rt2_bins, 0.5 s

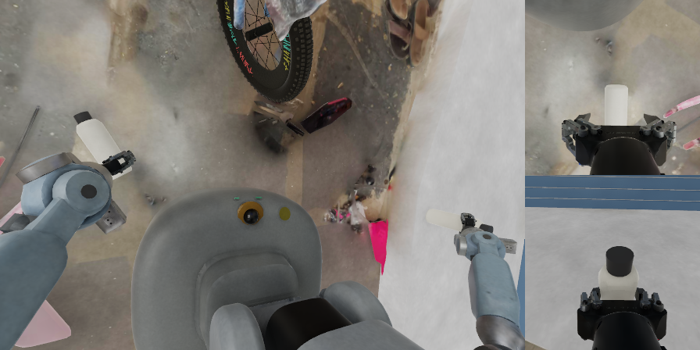R 44 -899 277, 2 -79 -61, -100 -3 1, 64. L 247 343 141, 8 5 -100, -50 87 1, 103. Camera 298 200 836, -10 -37 -92, 4 -93 37

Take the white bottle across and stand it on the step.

0 128 128 125 128 128 128 197 128 128 128 128 128 128 1
